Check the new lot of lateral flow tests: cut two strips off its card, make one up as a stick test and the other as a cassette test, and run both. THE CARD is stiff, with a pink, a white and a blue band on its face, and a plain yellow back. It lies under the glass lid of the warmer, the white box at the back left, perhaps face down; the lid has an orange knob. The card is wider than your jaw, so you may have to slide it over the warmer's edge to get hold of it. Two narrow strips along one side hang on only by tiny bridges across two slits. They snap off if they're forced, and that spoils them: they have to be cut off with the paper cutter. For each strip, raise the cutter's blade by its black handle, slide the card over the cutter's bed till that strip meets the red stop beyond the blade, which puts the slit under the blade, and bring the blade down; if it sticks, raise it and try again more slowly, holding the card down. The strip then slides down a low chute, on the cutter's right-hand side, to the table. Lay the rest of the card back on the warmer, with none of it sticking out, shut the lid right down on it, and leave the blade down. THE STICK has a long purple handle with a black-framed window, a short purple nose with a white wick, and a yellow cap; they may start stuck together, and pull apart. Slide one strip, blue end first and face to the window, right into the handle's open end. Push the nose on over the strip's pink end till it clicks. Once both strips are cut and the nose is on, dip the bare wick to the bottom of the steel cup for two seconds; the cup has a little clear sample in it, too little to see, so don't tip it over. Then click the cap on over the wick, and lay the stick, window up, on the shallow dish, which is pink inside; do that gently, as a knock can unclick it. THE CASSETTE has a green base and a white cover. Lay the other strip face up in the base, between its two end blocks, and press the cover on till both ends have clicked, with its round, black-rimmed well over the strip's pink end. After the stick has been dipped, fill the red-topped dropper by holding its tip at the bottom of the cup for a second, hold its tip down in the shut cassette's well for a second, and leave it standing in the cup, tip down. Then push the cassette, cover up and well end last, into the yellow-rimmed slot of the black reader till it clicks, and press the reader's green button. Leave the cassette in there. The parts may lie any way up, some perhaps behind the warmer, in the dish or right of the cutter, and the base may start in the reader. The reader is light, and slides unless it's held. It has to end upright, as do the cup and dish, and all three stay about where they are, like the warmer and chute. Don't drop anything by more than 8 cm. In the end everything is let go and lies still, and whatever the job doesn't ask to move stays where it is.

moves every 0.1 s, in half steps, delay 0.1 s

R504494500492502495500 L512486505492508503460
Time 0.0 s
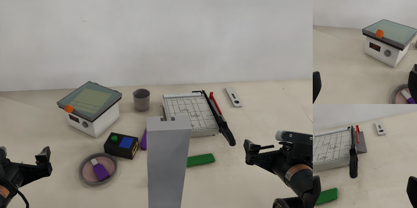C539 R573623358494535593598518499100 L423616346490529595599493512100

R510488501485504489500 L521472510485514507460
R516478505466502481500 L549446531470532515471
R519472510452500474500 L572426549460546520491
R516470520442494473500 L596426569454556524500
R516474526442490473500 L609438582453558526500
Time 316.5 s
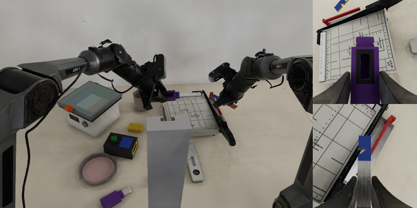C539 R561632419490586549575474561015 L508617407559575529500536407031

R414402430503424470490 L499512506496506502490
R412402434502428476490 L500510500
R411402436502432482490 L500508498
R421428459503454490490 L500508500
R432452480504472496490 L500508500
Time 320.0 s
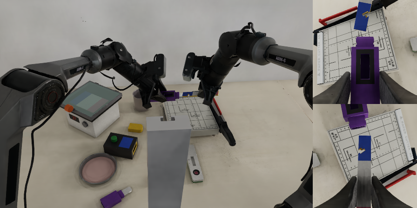C539 R536612403481590540524465590015 L508619409560576525497534406031

R490498497496494500490
R490502495494496499490
R491506493494496499490
R489508493
R489508493
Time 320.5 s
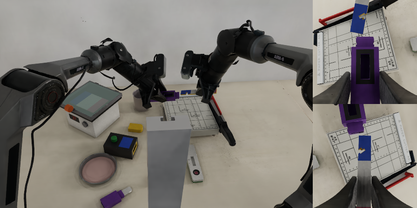C539 R535611404480590540523465591015 L508619409560576525497534406031

R491506493
R493506493
R495504493
R495504491
R495504489
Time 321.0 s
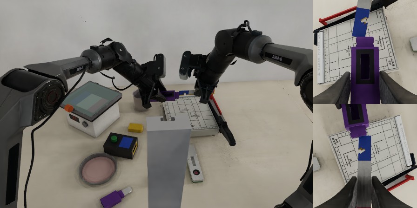C539 R533611404480590540522465591015 L508619409560576525497534406031

R495504488
R495502486
R493502483
R493502483
R494502481
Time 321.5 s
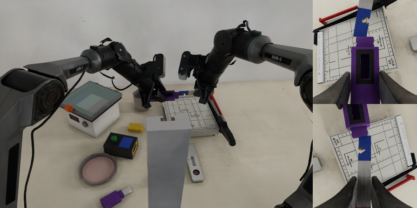C539 R533611403480590539522465591015 L508619409560576525497534406031

R493502485
R495502488498496502490
R497506494499486510490
R500510500500476518490
R499512508502468526490
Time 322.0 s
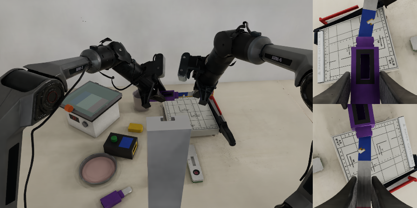C539 R533612403477590538520466592015 L508619409560576525497534406031

R501514512503468528490
R497514512502470526490
R495514510500474524490
R495512506500480518490
R498510502499486514490
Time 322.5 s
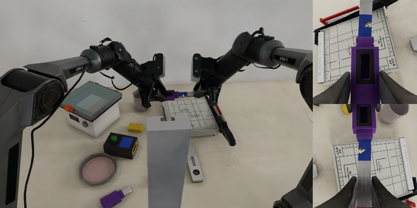C539 R533614406456583534507466594015 L508619409560576525497534406031

R498508498497492508490
R498506496495496506490
R498504496
R498504496
R498504496
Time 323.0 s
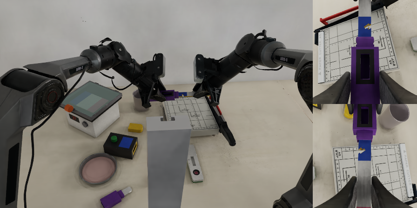C539 R533615407452582532504466594015 L508619409560576525497534406031

R499502494
R501502494
R500502496
R498502496
R498502496
R498502496
R498502496
R498502496
hold
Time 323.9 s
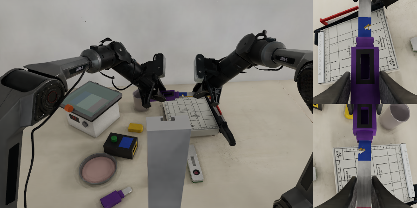C539 R533615407451581531505467594015 L508619409560576525497534406031

hold
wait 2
R498500500
R494500501500500498490
R486500503
R478500504500500496490
